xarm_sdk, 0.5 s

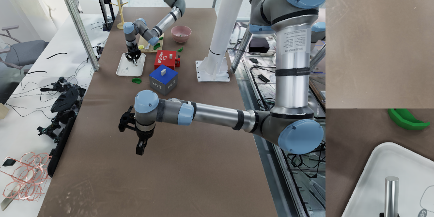R 652 -25 70, 0 0 -100, 92 39 0, 17. L 475 804 275, 11 5 -99, -21 -97 -7, 87. Camera 377 1125 1005, 2 -58 -81, -100 -3 0
right.set_servo_cartesian([652.3, -25.3, 70.4, -179.9, 0.0, 113.2])
right.set_gripper_position(168)
left.set_servo_cartesian([474.8, 804.4, 275.5, -175.9, -5.7, -12.6])
left.set_gripper_position(845)

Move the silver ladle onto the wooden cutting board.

right.set_servo_cartesian([653.9, -28.7, 71.7, -179.9, 0.1, 113.0])
right.set_gripper_position(5)
